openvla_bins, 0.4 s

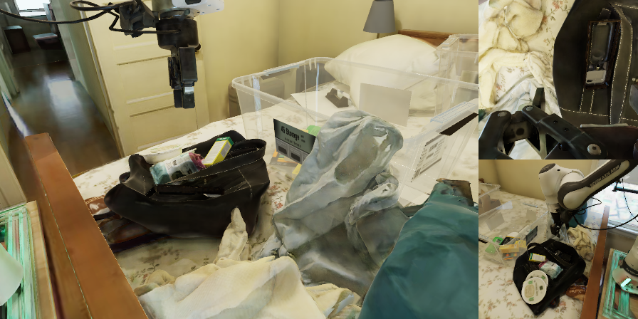R -107 -100 643, 6 98 19, -34 -16 93, 87. Camera 520, -4 -87 -50

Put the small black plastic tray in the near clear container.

123 159 150 119 128 127 255
